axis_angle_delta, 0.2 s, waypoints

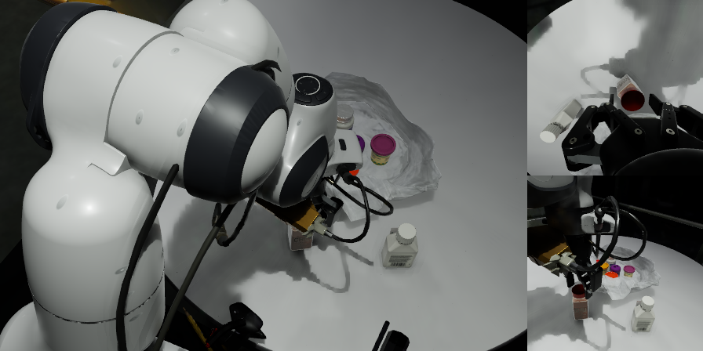R 441 -12 107, 1 -1 -100, 16 99 -1, 68. Camera -90 -233 1101, 48 27 -83, 48 -87 0

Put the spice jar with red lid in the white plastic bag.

position: 0.3 0.2 -0.5; rotation: 0.46 0.81 -0.37 1.2; gripper: 2.8
